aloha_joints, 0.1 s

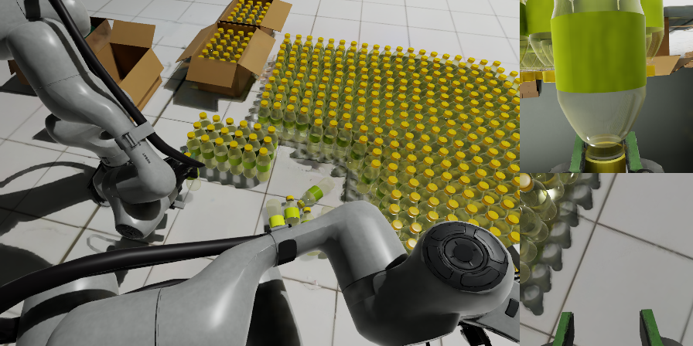R joints -27 -66 -15 -161 -17 124 5, 250 -627 383, 38 -28 -88, -56 -83 2, 52. L joints -95 -1 -4 -150 46 85 27, 160 141 216, 80 52 -28, -54 84 3, 30. Camera -87 -467 953, 41 43 -81, 72 -69 0
[-1.652, -0.020, -0.073, -2.610, 0.796, 1.480, 0.467, 0.33, -0.470, -1.145, -0.269, -2.809, -0.292, 2.163, 0.083, 0.57]

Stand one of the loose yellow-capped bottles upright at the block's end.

[-1.666, -0.060, -0.092, -2.692, 0.839, 1.456, 0.413, 0.00, -0.470, -1.145, -0.269, -2.809, -0.292, 2.163, 0.083, 0.57]
